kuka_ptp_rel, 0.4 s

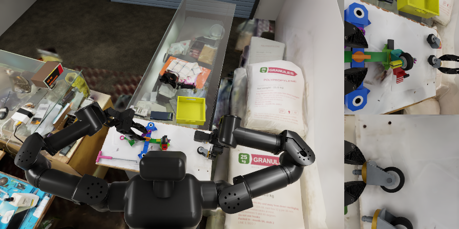R joints -121 -73 108 -147 -79 84 20, 270 -262 24, 3 4 -100, 97 -25 2, 27. L joints -93 73 -89 -125 52 29 -56, 356 111 94, -11 -70 -71, -99 16 0, 34. Camera -159 -7 1091, 55 -3 -84, -2 -100 3

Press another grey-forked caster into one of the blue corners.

R: PTP_REL {A1 -4.10, A2 0.43, A3 5.40, A4 0.23, A5 -0.99, A6 -1.92, A7 -1.66}
R: GRIP(0.0)
L: GRIP(35.9)
